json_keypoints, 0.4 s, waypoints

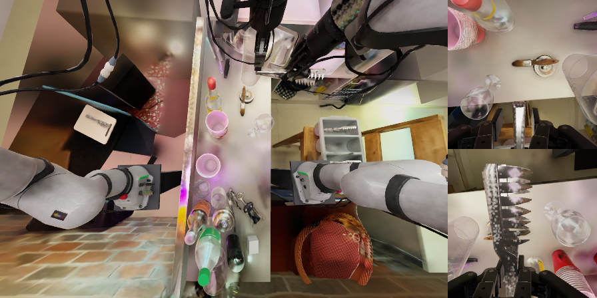R 370 -212 515, 3 21 -98, -99 17 0, 21. L 389 -109 547, -4 -17 -98, 98 -18 -1, 41. Camera 58 22 905, 13 -3 -99, -2 -100 3
{"right": {"points": [366.2, -236.9, 631.9, 390.2, -215.7, 514.5, 350.3, -208.8, 514.6]}, "left": {"points": [393.5, -88.4, 664.8, 419.2, -114.2, 546.5, 359.0, -103.3, 546.8]}}

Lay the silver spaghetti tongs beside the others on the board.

{"right": {"points": [366.1, -236.8, 631.9, 380.1, -214.0, 514.5, 360.4, -210.6, 514.6]}, "left": {"points": [388.8, -112.4, 631.4, 415.2, -140.0, 513.6, 354.6, -129.3, 513.6]}}
